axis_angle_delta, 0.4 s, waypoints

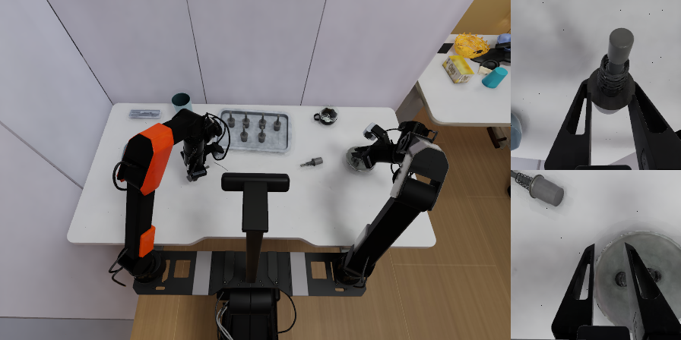R 357 -367 92, 50 52 -69, 71 -70 -2, 23. L 274 192 56, -11 17 -98, -89 -45 2, 25. Camera -163 -8 873, 49 -1 -87, 1 -100 2

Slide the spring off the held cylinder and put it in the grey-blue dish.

right position: -0.7 5.6 1.4; rotation: 0.69 -0.57 0.44 8.6; gripper: 2.1
left position: 1.6 -3.6 1.8; rotation: -0.87 -0.49 -0.03 13.1; gripper: 1.4
